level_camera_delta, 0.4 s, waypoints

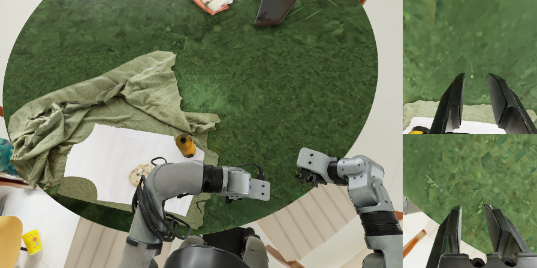R 224 642 122, -46 87 18, 39 2 92, 26. L 37 685 73, 3 100 -2, -14 -2 -99, 27. Camera 712, -9 93 36, 100 9 0

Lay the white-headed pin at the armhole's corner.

R499500499500501500499 L502502504501498502499
